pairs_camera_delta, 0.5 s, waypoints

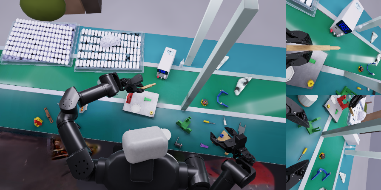R 460 211 1145, -26 -51 82, 95 -29 12, 92. L 0 -49 1328, 58 7 81, 25 93 -26, 16. Camera 1389, 0 -34 -94

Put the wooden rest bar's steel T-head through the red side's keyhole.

L: position x=+16 y=+11 z=+46 rotation rx=-2.5 ry=-6.5 rz=+23.8 grip=-16
